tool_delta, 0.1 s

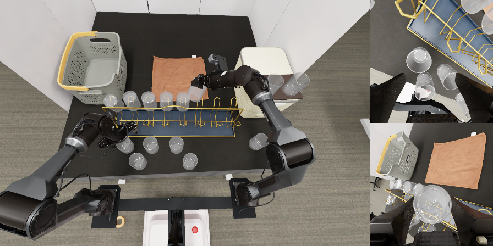R 92 571 434, -57 72 40, 82 49 28, 66. L -233 695 228, 8 99 11, 82 -13 56, 97. Camera 850, 4 92 40, 100 -4 0

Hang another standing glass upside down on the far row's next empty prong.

R503511508497496485489 L511482509509510505501
